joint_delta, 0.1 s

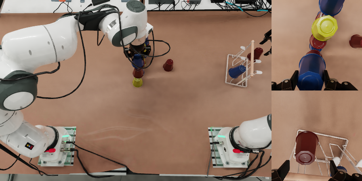R joints -3 13 -24 -114 15 116 57, 507 -727 189, -9 20 -98, -99 3 10, 83. L joints -29 20 -23 -97 7 115 -60, 419 30 246, -1 -1 -100, 8 -100 1, 56. Camera -52 24 1048, 33 2 -94, 0 -100 -2

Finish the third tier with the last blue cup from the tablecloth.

R498507500516501501488501 L491526506527514496485460
